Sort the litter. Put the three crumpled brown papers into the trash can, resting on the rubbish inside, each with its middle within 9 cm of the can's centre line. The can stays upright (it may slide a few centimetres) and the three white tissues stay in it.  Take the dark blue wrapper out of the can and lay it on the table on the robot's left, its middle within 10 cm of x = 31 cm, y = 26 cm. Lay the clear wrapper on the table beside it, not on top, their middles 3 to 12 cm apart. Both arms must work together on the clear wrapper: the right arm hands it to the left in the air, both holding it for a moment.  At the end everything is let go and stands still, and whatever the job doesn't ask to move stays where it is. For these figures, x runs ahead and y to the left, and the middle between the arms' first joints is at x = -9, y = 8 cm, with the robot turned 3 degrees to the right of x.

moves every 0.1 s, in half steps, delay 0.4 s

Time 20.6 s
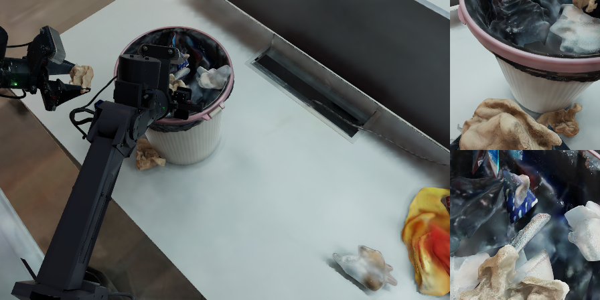C562 R475656366519568571597499475048 L428654374575556535543500410053

hold
hold
hold
R498490493 L501492496
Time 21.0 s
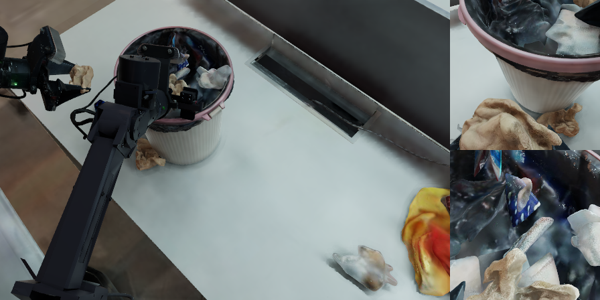C562 R475656366518567572597499476070 L428654374575556535543500410053

R495482487 L501484493500502500490
R493458472504500498500 L509464487500506500490
R492434462510500498500 L518450481499508501490
R498420452514500497500 L542452490499508501490
R507424446511500497500 L564464502499506501490
R532452437507500498508 L591484520
R551476425504500498508 L609494533
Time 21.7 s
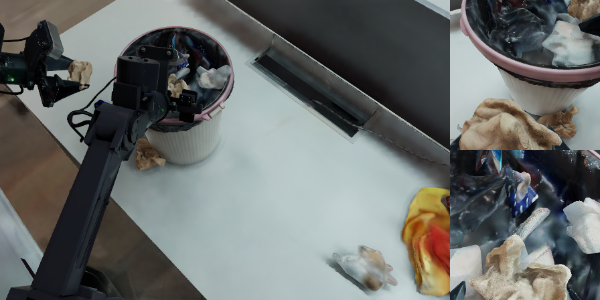C562 R474653363518567572597500476070 L429649373575556535541500409053

R579496415504506498511 L619500543
R592502411506510497508 L622502546
R601522419507528498507 L612508542499502501490
R604540430506544500500 L602516538
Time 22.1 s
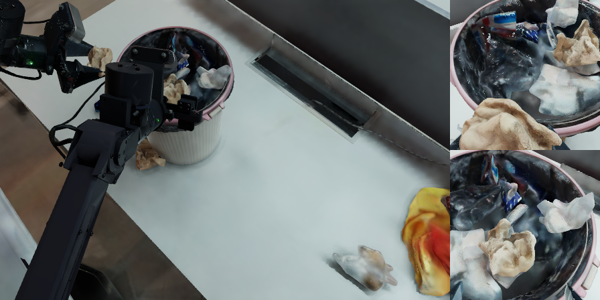C562 R477641350518563575597501476075 L444642375576556532539500408053

R604558444507560501500 L577534529497502506490
R609566451508572500500 L560548521497502509490
R608566455508578500500 L543554516496502510490
R608564455511580500500 L533554512496502507490
